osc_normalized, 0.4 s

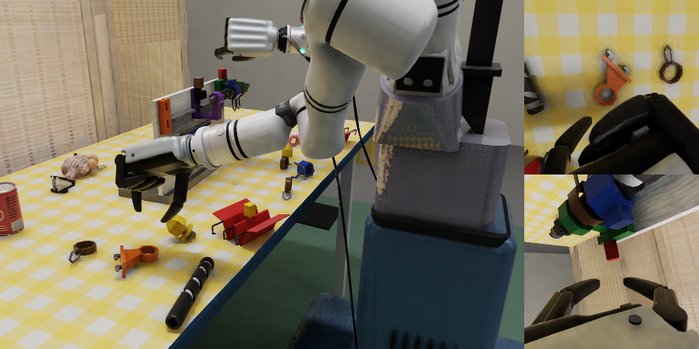R 462 -123 265, 74 -43 -51, 59 78 20, 26, tips -7 75 133, -5 124 139, -14 89 85, -32 88 81, -51 93 79. L 366 345 77, 16 8 -98, 98 -8 16, 42, tips 13 64 135, 15 127 142, 20 86 84, 37 87 77, 55 94 72. Camera -49 878 391, 36 -86 -35, -92 -39 0

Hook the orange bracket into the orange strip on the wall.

[0.000, 0.000, 0.000, 0.000, 0.000, 0.000, 0.37, 0.000, 0.000, 0.000, 0.000, 0.000, 0.000, 0.000, 0.000, 0.000, 0.000, 0.000, 0.000, 0.000, 0.000, 0.000, -0.003, 0.032, -0.096, 0.006, 0.044, 0.033, 0.08, 0.000, 0.000, 0.000, 0.000, 0.000, 0.000, 0.000, 0.000, 0.000, 0.000, 0.000, 0.000, 0.000, 0.000, 0.000]
